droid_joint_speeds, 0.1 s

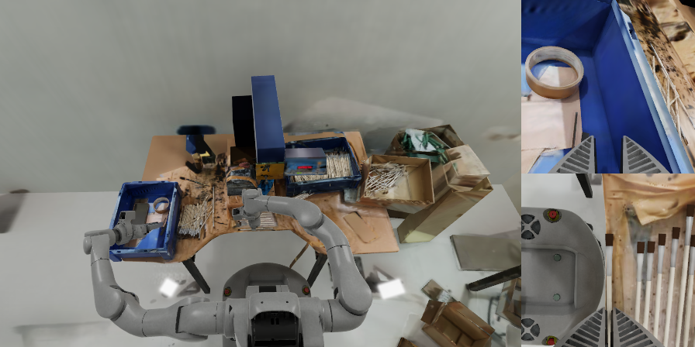R joints 17 5 -114 -63 47 -56 46, 496 65 23, 1 -1 -100, 100 4 1, 4. L joints 70 72 -4 -63 -45 45 -62, 494 540 100, 53 -44 -72, -22 -90 38, 25. Camera -131 34 1445, 56 -1 -83, -2 -100 0

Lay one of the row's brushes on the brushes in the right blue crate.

[0.04, -0.11, 0.01, -0.15, 0.02, -0.02, -0.05, 1.00, 0.21, 0.19, -0.30, -0.17, -0.16, 0.23, -0.01, 0.78]
